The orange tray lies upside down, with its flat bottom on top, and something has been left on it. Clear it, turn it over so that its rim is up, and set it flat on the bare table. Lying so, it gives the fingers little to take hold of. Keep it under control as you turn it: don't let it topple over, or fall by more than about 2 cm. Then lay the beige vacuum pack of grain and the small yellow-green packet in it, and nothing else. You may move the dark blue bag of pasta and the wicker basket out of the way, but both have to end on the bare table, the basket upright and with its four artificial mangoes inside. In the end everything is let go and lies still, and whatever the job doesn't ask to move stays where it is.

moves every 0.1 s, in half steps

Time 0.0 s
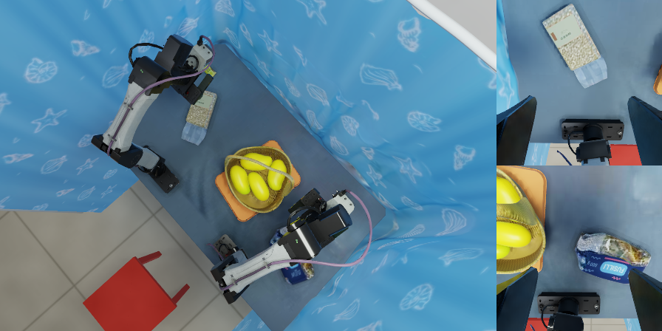C582 R550764248535588532566501425087 L458763353533589532568501427087

R483496517508512507493
R465492534518524513493
R451488547524534518495
R444484549528542522500
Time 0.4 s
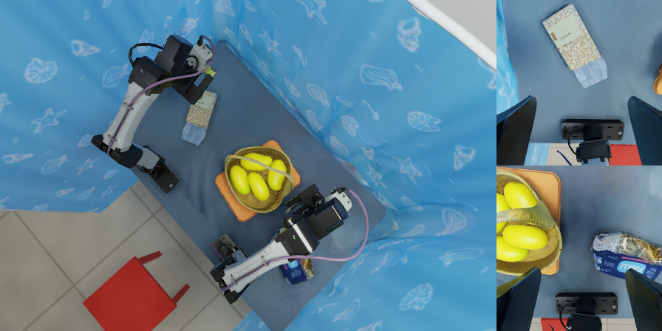C582 R546764254532588534560509420080 L458763353533589532568501427087

R441480547529546525500
R438476544530548526500
R435474544530548526500
R434470543532548528500
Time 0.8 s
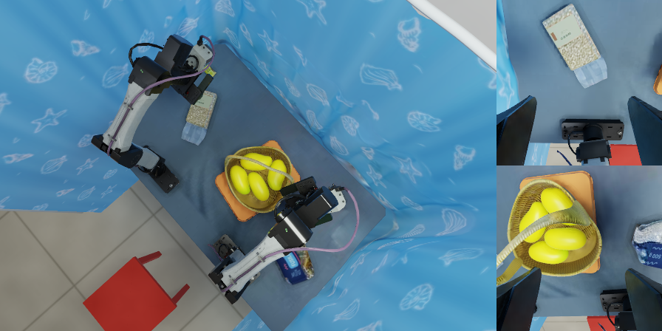C582 R538763262528588539541525412080 L458763353533589532568501427087

R434472543530548529500
R436472543530550529500
R437474546531548532500
R439472545531548532500
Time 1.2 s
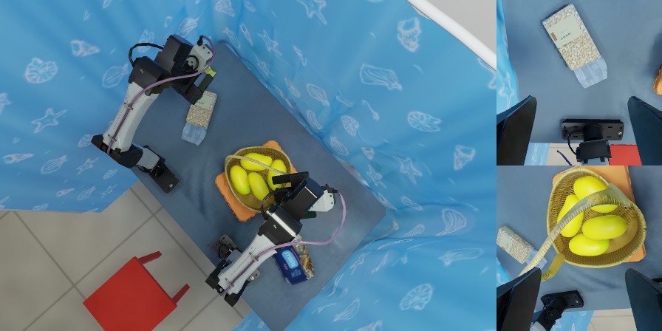C582 R528761270524587543519540410080 L458763353533589532568501427087

R442472545529548533500
R443472544528548532500
R461474530522538524500
R465476525520536523500
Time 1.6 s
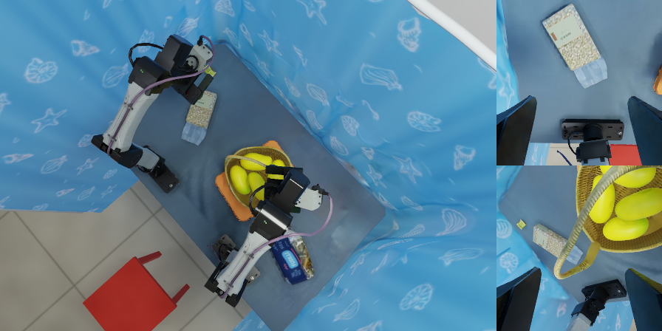C582 R520759277519586547499548412080 L458763353533589532568501427087

R469476523518532521500
R466478524517530520500
R473478516515524516500
R480484511514522515500
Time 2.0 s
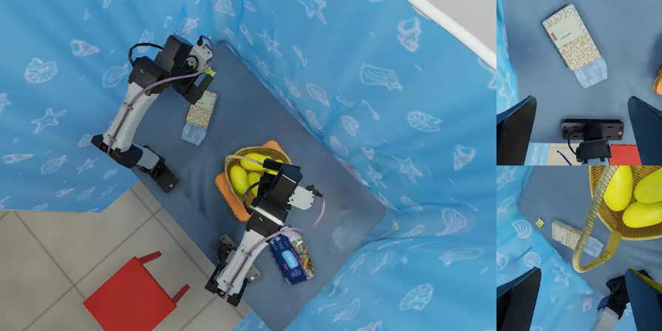C582 R516758282516586549482552416080 L458763353533589532568501427087

R483488507514520512500
R482488506512518511500
R482486506513518509500
R483484507513518509500
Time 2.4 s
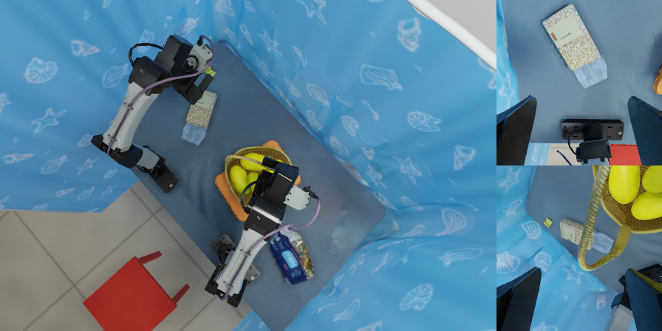C582 R513759284514585550473552419080 L458763353533589532568501427087

R483488507513518509500
R489486504512514508500
R493484499510510504500
R497480497510508501500
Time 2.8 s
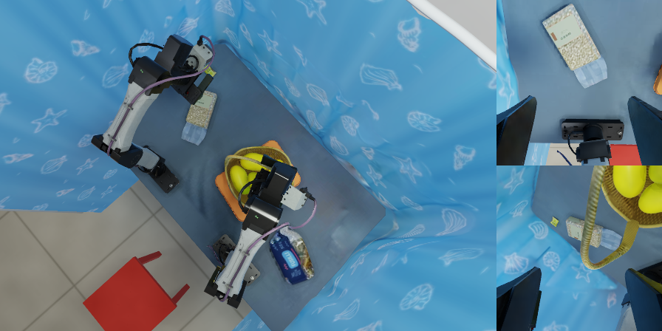C582 R512760286514585551467553422080 L458763353533589532568501427087

R495482496508506499500
R495482493506504500500
R494484492506504500500
R497484492506502500500
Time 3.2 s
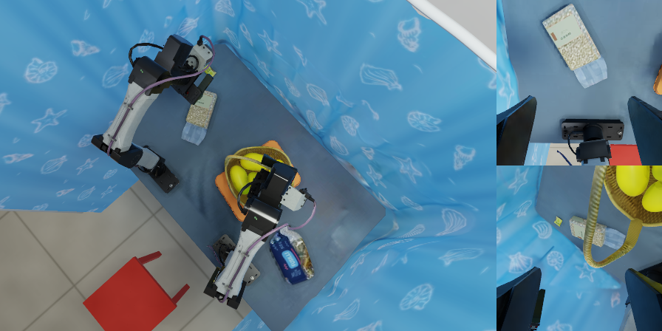C582 R512759286514584553465554423080 L458763353533589532568501427087

R497488495
R498494496
hold
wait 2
R498516509
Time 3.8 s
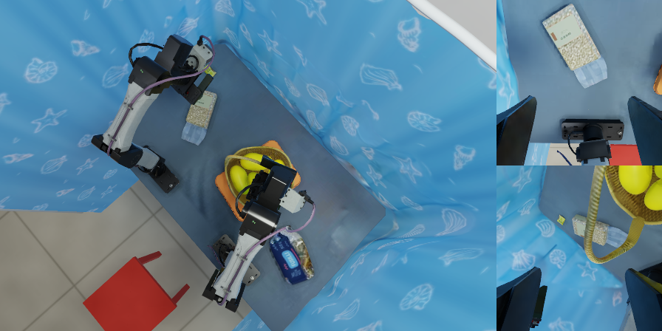C582 R511757285515583554465555424080 L458763353533589532568501427087

R497532516498498499500
R496546523
R499546528500496497500
R504540532504496495500
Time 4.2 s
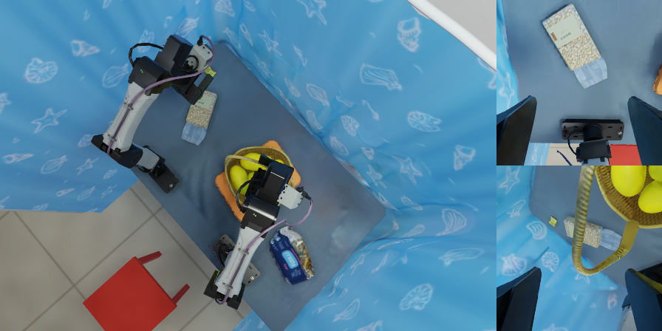C582 R510765288512585551466552422080 L458763353533589532568501427087

R507538535505496494500
R508538536505496494500
R511536536505496494500
R510522528505498494460
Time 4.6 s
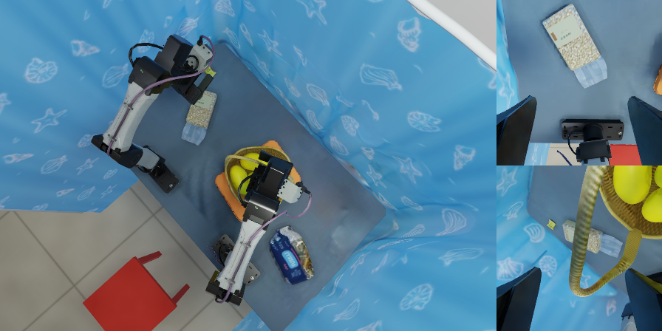C582 R511772291512584553467553422073 L458763353533589532568501427087

R509512521504498495460
R505506512502498494460
R503508508500498497460
R503510505498498496465
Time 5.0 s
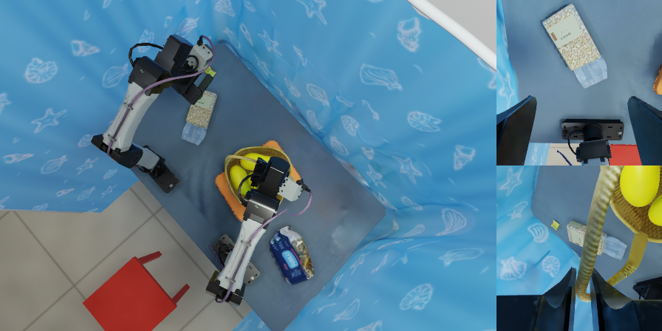C582 R511772293513583554468556423011 L458763353533589532568501427087

R502510504497498497487
R502510504497498497491
R502510504497498497491
R502510504498498499491
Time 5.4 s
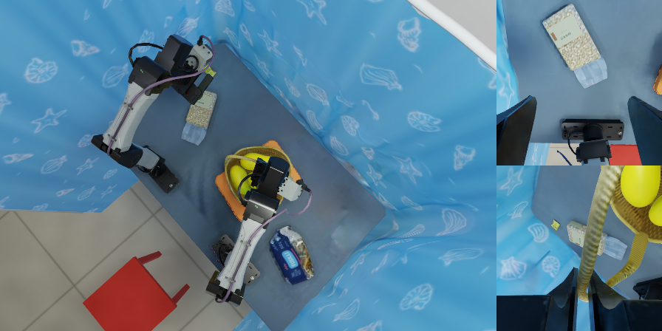C582 R511772293513583555468556423009 L458763353533589532568501427087

R503494503
R502478501
R502446501
R500414500
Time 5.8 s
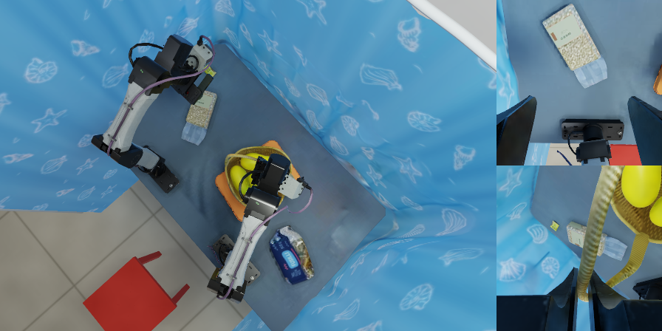C582 R512770295513584552468554422009 L458763353533589532568501427087

R500418494
R494434489506498500491
R491462486
R491474486
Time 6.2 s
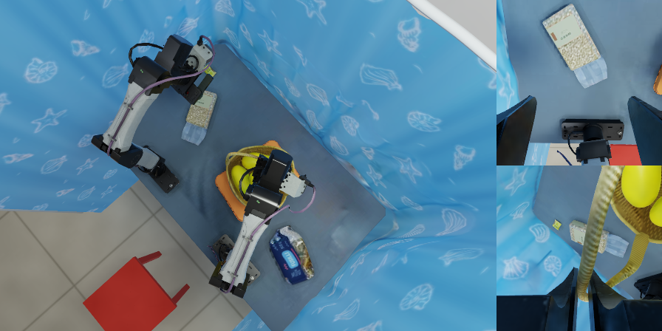C582 R512765294514585551469553421009 L458763353533589532568501427087

R492470493
R494466498508500499491
R496468502510500498491
R497476503508500499491
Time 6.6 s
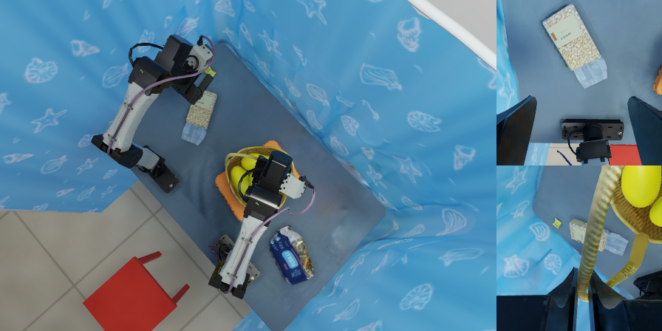C582 R512763294514584552469553421009 L458763353533589532568501427087

R497486500
R497490500
R498492499
R498492499
R498492499
R498492499
R498492499
R498492499
R497492500
R497492500
R497494500
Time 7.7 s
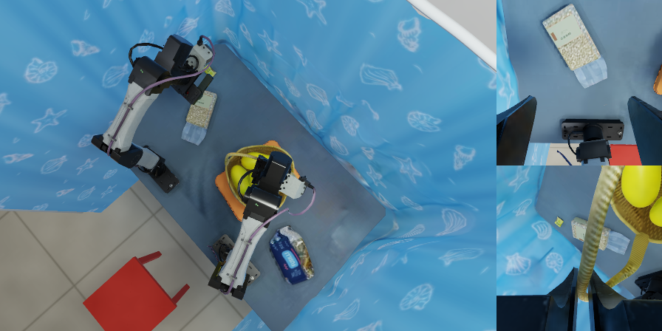C582 R512762294514584553469554422009 L458763353533589532568501427087

hold
hold
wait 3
R521498494500506500491
R539494486500512500491
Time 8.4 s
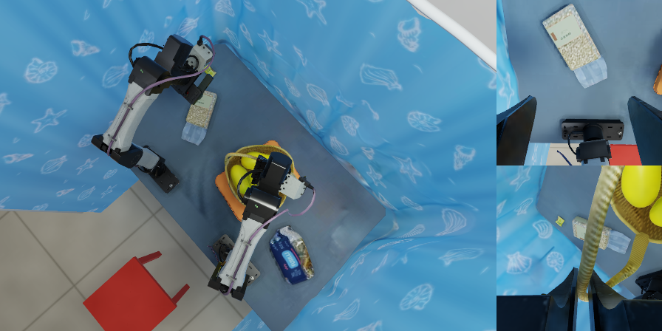C582 R512761293514583554469555423009 L458763353533589532568501427087

R564496476500516500491
R584500467498522499491
R567508471496516499491
R563510470494512498491
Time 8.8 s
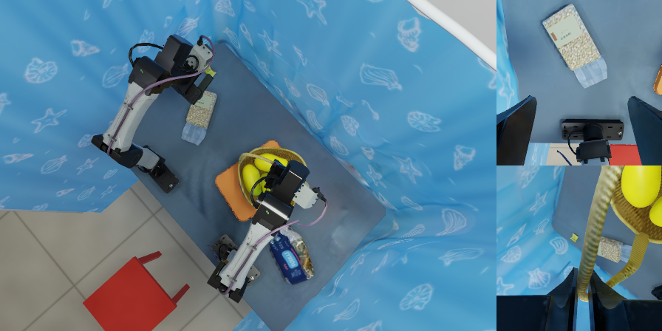C582 R524760290521582553459556428009 L458763353533589532568501427087

R565512471496512499491
R566514473494512500491
R569516473493512499491 L511514475496500499500
R568518477494510500491 L522528450491502498500
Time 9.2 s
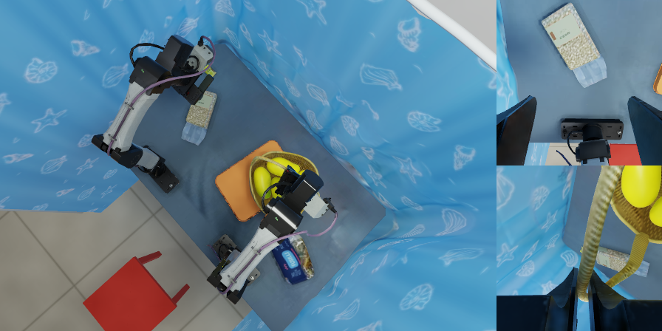C582 R534758285527581551453558433009 L458765352533590530568500427087

R572522478493512502491 L530536428487502497500
R556528488492506503491 L522514445494498492500
R556530490492506503491 L522508447497494492460
R561528487493508505491 L524514444495494490460
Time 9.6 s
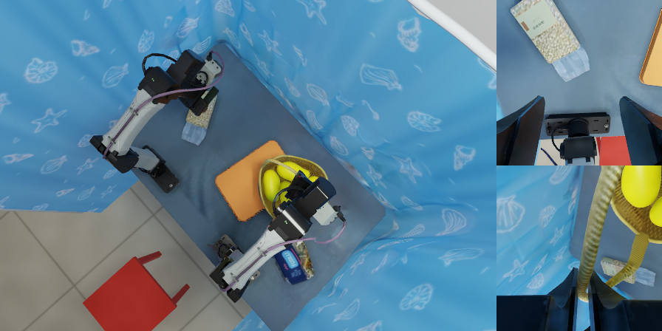C582 R542759281531582548448557437009 L463771342533592523566495425060

R577524482495512503491 L530526428491496492460
R561524487493508502491 L521516449494494495460
R561524487493508502491 L521512452494492495460
R564524487496508502491 L525516447494492495478
